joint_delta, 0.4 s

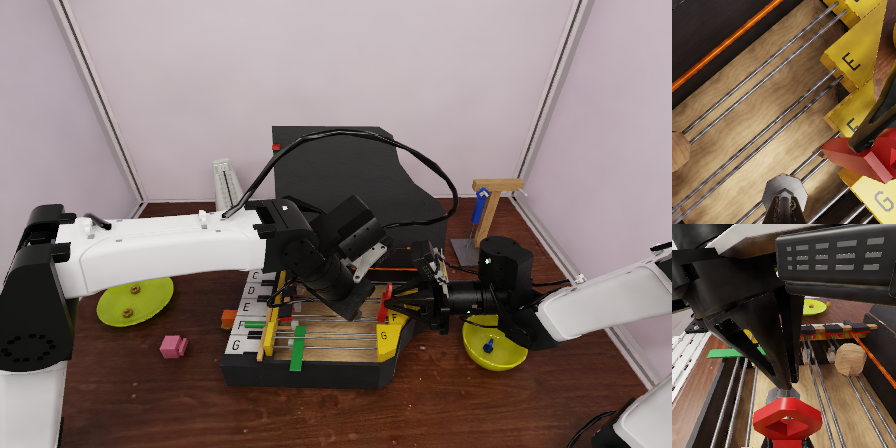R joints 32 88 26 49 -52 -9, 230 -103 152, 9 99 -14, 100 -10 -2, 13. L joints -66 116 104 -50 -10 -18, 234 -41 146, 34 -34 -87, -71 -70 0, 7. Camera -163 -8 630, 78 -1 -62, -2 -100 -1

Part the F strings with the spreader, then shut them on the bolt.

R603406424515772597487 L493499499509493497493
